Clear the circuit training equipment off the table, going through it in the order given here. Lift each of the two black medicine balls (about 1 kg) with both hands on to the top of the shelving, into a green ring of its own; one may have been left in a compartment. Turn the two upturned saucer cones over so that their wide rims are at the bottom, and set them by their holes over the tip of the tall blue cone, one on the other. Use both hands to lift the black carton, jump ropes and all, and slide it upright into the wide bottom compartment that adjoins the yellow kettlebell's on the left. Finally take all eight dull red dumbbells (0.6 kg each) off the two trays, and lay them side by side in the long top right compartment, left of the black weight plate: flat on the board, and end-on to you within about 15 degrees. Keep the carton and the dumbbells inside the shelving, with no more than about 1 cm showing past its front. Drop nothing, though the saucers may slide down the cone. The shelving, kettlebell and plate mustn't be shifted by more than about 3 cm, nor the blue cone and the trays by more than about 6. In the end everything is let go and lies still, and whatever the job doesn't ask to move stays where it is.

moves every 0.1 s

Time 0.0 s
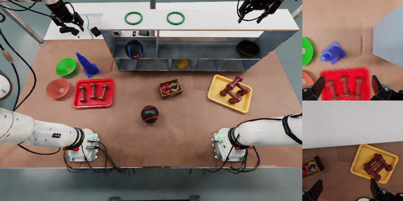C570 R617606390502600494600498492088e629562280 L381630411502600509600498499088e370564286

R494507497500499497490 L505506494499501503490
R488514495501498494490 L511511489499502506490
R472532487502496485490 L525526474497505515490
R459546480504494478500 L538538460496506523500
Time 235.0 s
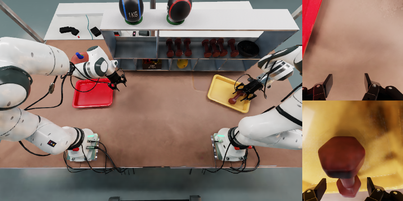C570 R668725335444573462561506421077e653580309 L436711353527594479584489554063e382567290

R495509497
R496509498
R496508497
R496508497
R496508497500498501460
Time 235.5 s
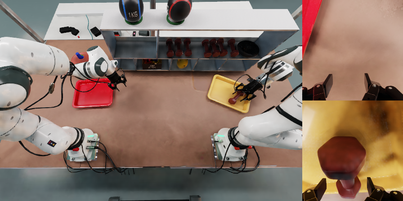C570 R667725334444573462562507422076e653580309 L436711353527594479584489554063e382567290

R497506498500499501460
R498504500500499501460
R500502501500500500460
R501500501500500500460
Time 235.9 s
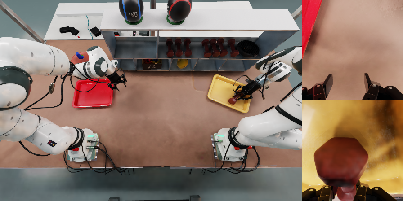C570 R666727333443573461563508423031e653581310 L436711353527594479584489554063e382567290

R501498502500500500464
R501498502500500500474
R501498502500500500474
R501498502500500500473
R501498502
R501498502
R501498502
R501498502
R501493502
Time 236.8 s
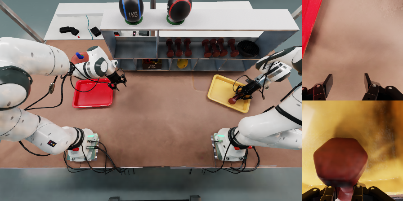C570 R666727334444573461563508423027e653581310 L436711353527594479584489554063e382567290

R501488501
R500476500
R499464498
R498459496
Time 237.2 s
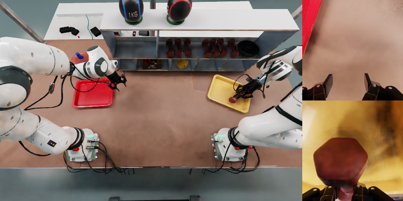C570 R667725336444573462563509423027e652581309 L436711353527594479584489554063e382567290

R498458494
R498465491
R498473489497501499490
R497481487496500499490
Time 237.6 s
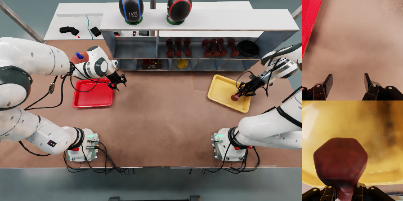C570 R667719338443574464563511423027e652578306 L436711353527594479584489554063e382567290

R497485485496500499490
R497486485496500499490
R497486485496500499490
R497486488497500500490
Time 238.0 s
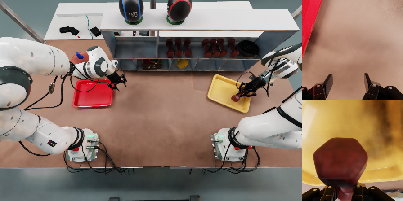C570 R667718335443573462563508423027e651577305 L436711353527594479584489554063e382567290

R497488492
R498492496
R499497499
hold
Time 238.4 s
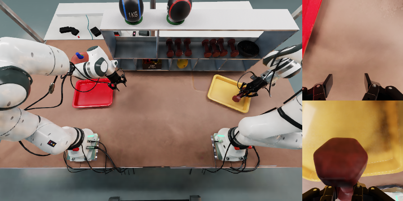C570 R666715334443573461563508423027e650575303 L436711353527594479584489554063e382567290

R500503501
R501503501
R501503501
R502503501
R502503501
R498501504502495499490
R494498507504491499490
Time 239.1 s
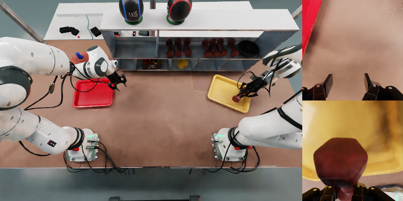C570 R666715333444573460564508423027e650575302 L436711353527594479584489554063e382567290

R483492515509478498490
R474484522514467497490
R465477529519458497490
R459472531521453498490
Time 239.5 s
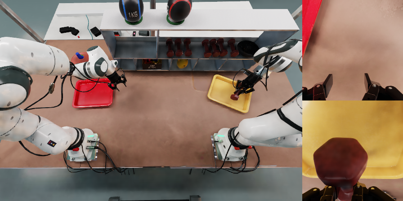C570 R661713338457577453581510443027e645573301 L436711353527594479584489554063e382567290

R458469528522451499490
R460470525521450499490
R463471524520450500490
R464473524519449500490
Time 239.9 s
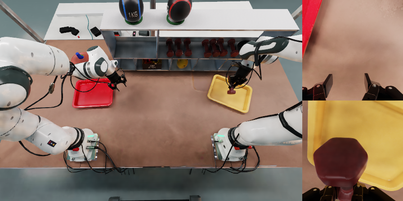C570 R648704348487588454599513498027e635566291 L436711353527594479584489554063e382567290

R464474525517449500490
R464475525516448499490
R464475526515448499490
R464475527514447499490
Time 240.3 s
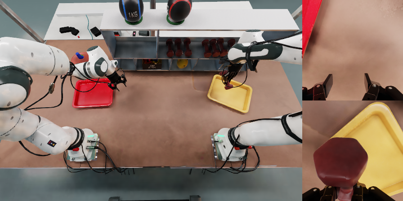C570 R637697356511594467587507549027e631563282 L436711353527594479584489554063e382567290

R464474527513447499490
R464473527512447498490
R463473527511447497490
R463473527510446496490
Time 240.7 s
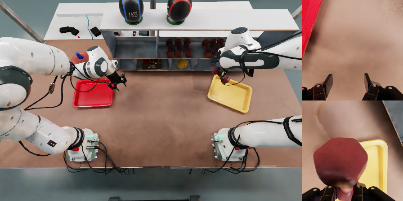C570 R627690365528595488551496586027e628561275 L436711353527594479584489554063e382567290

R462473527509446495490
R462472527508446494490
R461472527507446493490
R461471528507446492490
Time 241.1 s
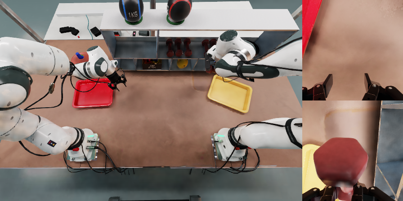C570 R616684373536593512500487599027e627560269 L436711353527594479584489554063e382567290

R461471527507446490490
R461471527506446489490
R460471526506447488490
R459471525506447487490
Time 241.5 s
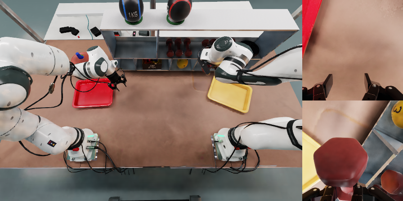C570 R606677382534587537449484585027e627560265 L436711353527594479584489554063e382567290

R459470525506447485490
R459470524506447484490
R459470524506448482490
R458469524506448482490
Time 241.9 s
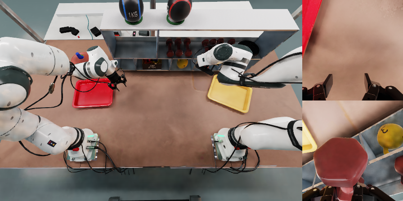C570 R595671389523579557412492547027e627560264 L436711353527594479584489554063e382567290

R462473528505453483490
R466476534505457484490
R477487549504469488490
R483500563503479492490
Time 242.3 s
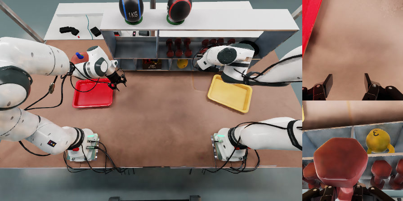C570 R588665396512573567401505512027e627560266 L436711353527594479584489554063e382567290

R487514575501487496490
R487525584500491498490
R486530585499493500490
R485529583499494500490
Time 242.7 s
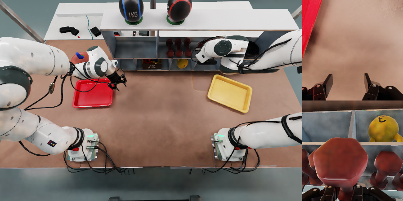C570 R589670414511573568401508508027e624564282 L436711353527594479584489554063e382567290

R485524573500494501490
R486519564500494501490
R487515549501494501490
R489514537501494500490
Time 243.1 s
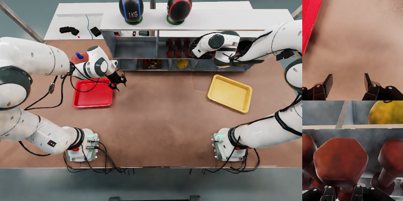C570 R588677429511573567401508507027e622570297 L436711353527594479584489554063e382567290

R489512525501494500490
R489511518501495501490
R489507514501496502490
R490505512501496502490
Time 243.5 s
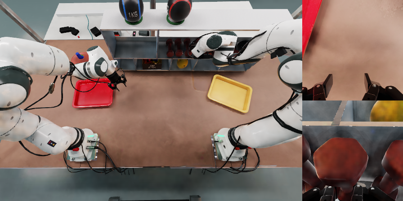C570 R588680432511573567401510505027e621572301 L436711353527594479584489554063e382567290

R490503511501497502514
R490502511501497502512
R489501511501497502512
R490502510501497502508
